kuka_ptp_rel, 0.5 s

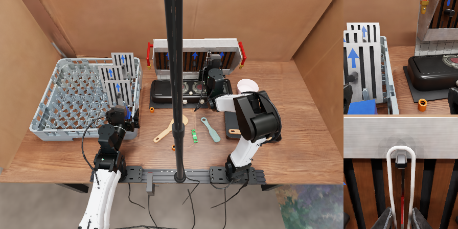R joints 17 98 45 49 16 2, 481 -151 246, 100 1 -2, 1 -100 0, 15. L joints -4 2 1 -4 6 0, 242 214 194, 98 -19 -8, -18 -98 2, 88. Camera -196 12 880, 52 1 -86, 1 -100 -1

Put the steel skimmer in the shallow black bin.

R: PTP_REL {A1 0.66, A2 -1.19, A3 -1.32, A4 -0.24, A5 0.84, A6 0.34}
R: GRIP(0.0)
